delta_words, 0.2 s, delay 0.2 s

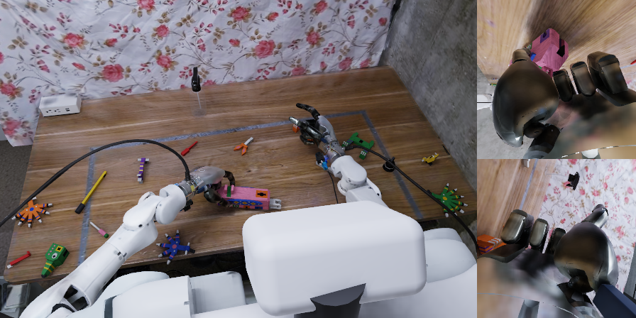R 182 901 896, -89 -25 39, -28 -37 -88, 95, tips -10 -119 240, -14 -235 238, 9 -149 145, 31 -152 139, 49 -153 126. L -28 1005 650, 49 87 -4, 7 0 100, 51, tips -37 142 229, -37 205 226, -17 158 128, 3 162 122, 21 171 111. Camera 1060, 0 78 62, 100 0 0

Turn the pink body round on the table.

L left 40 up 16 away 18 ccw 11 close 46t500500500
